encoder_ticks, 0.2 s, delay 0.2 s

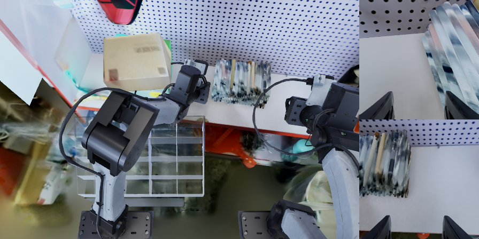R joints -16 59 41 -24 -11 -1, 309 -282 175, 75 -1 -66, -12 -99 -11, 47. L joints -30 117 60 21 1 -12, 453 -30 55, 70 -41 -58, -38 -91 18, 47. Camera -30 34 798, 42 1 -91, 0 -100 -2
1870,2721,2511,1773,1926,2036,47,1711,3378,2736,2288,2055,1912,47

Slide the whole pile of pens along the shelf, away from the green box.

1880,2721,2498,1800,1944,2048,47,1717,3387,2745,2310,2064,1920,47
